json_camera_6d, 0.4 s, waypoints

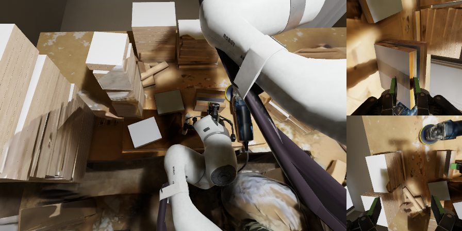R 164 -252 574, 9 4 100, -6 100 -3, 88. L 152 -30 802, 5 -56 83, 7 -82 -56, 31. Camera 822, 2 -38 -92
{"right": {"position": [0.164, -0.252, 0.574], "rotation": [0.994, 0.062, -0.092, -0.065, 0.997, -0.030], "gripper": 0.088}, "left": {"position": [0.152, -0.030, 0.802], "rotation": [-0.996, -0.086, -0.002, 0.073, -0.823, -0.563], "gripper": 0.031}}

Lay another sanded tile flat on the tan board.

{"right": {"position": [0.164, -0.252, 0.574], "rotation": [0.994, 0.062, -0.091, -0.065, 0.997, -0.030], "gripper": 0.088}, "left": {"position": [0.152, -0.011, 0.800], "rotation": [-0.996, -0.093, 0.009, 0.073, -0.832, -0.550], "gripper": 0.065}}
